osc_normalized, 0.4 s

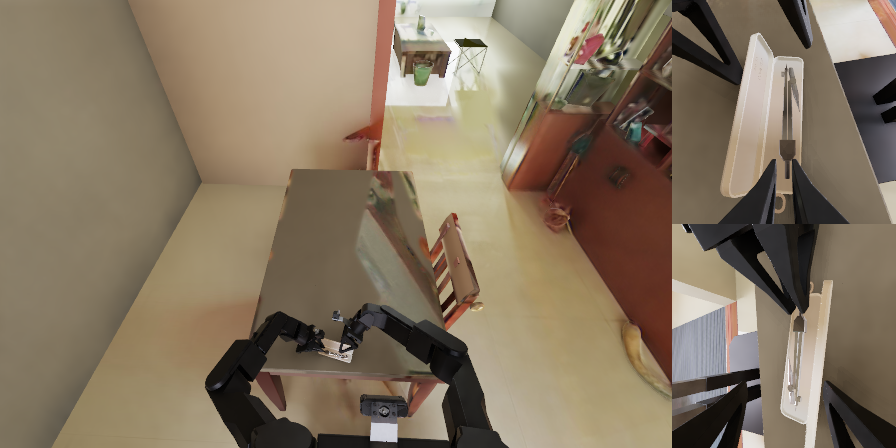R 413 94 57, -42 54 -73, 84 -8 -54, 57. L 411 176 25, -11 -70 -70, -99 16 -1, 12. Camera -79 79 1222, 70 5 -71, 6 -100 -1

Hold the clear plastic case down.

[0.001, 0.001, 0.003, 0.000, 0.000, 0.000, -0.16, -0.012, 0.007, -0.019, 0.013, 0.009, -0.009, 0.74]
